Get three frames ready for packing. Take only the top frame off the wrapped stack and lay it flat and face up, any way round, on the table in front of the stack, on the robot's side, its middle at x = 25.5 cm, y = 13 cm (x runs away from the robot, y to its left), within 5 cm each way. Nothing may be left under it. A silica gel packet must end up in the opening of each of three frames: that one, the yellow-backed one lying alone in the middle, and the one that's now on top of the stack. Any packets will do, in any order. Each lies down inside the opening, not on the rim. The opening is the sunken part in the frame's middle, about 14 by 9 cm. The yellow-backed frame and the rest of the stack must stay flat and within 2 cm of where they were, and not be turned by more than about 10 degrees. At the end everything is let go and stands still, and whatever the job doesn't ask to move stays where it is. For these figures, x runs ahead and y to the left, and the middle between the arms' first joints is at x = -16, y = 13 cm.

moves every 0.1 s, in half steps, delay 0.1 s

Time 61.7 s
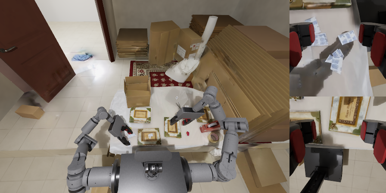C551 R582756376484598513599515504106e645694342 L465808361545587480482486403106e377739333

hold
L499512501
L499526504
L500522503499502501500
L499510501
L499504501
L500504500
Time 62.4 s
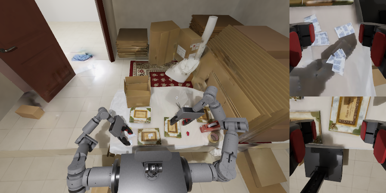C551 R582756376484598513599515504106e645694342 L465812362545587479482486403106e378740333

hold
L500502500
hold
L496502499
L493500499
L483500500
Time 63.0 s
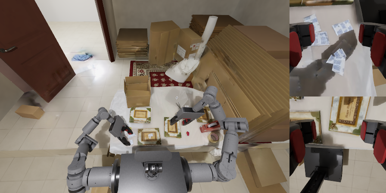C551 R582756376484598513599515504106e645694342 L465812362545587479481486403106e378740333

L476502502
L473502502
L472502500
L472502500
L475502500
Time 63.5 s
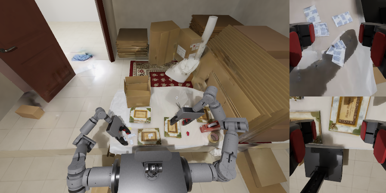C551 R582756376484598513599515504106e645694342 L459812362545587479481487403106e374739331

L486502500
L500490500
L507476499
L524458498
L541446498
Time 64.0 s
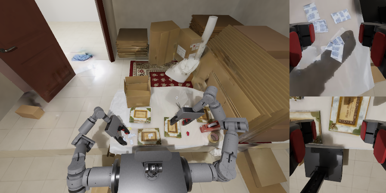C551 R582756376484598513599515504106e645694342 L457809362545587479482486403106e373738331

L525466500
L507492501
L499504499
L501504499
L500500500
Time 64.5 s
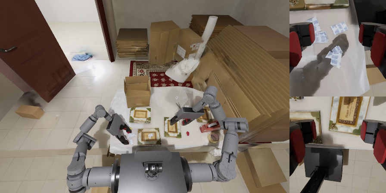C551 R582756376484598513599515504106e645694342 L462803362545587479481486403106e376736334

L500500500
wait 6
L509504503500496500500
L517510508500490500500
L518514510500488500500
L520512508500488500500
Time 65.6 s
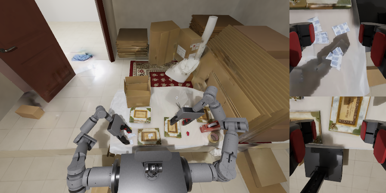C551 R582756376484598513599515504106e645694342 L464805362546587481486486402106e376737333

L520512508500490500500
L521514510501490499500
L521514510501488499500
L520514508500488500500
L520514508500488500500
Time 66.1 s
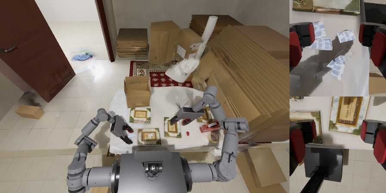C551 R582756376484598513599515504106e645694342 L469808365548587486495486401106e377741332

L521514510500488500500
L511508506
L503504500
hold
L500502500
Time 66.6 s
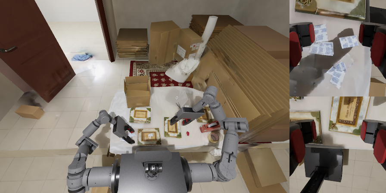C551 R582756376484598513599515504106e645694342 L473811366549587489503486401106e378743331

L500502500
L500502500
L499504499
L496504499
L486502497
L479502496
L487504496
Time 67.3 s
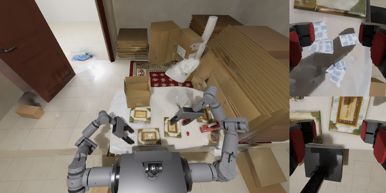C551 R582756376484598513599515504106e645694342 L471812366548587489503486401106e377744330

L489504497
L484502499
L484502496
L484500496
L484500496
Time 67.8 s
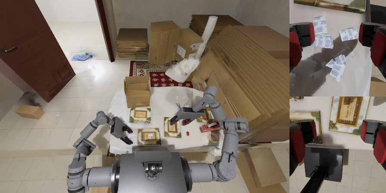C551 R582756376484598513599515504106e645694342 L468812365549587490502487401106e374744328

L491502497
L506494497
L514482497
L517478494
L521478493
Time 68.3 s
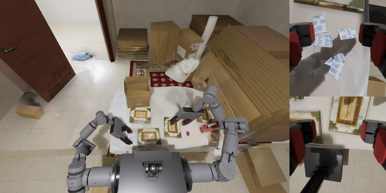C551 R582756376484598513599515504106e645694342 L467810364549587490503487401106e374744328

L514488494
L504498499
hold
L501502499
L500500500
L500500500
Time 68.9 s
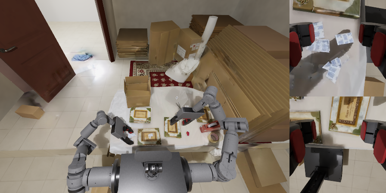C551 R582756376484598513599515504106e645694342 L470808363549587489503486401106e375743329

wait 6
L507504507500496500500
L514508514500490500500
L516510515500490500500
L519510515500490500500
L519510515500490500500
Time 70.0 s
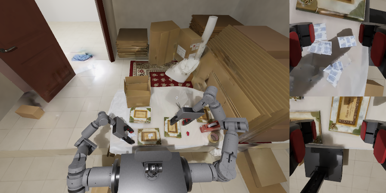C551 R582756376484598513599515504106e645694342 L472810365549587492508486401106e376744329

L517512514500490500500
L511508508500494500500
L503504503
L501502501
L503502500
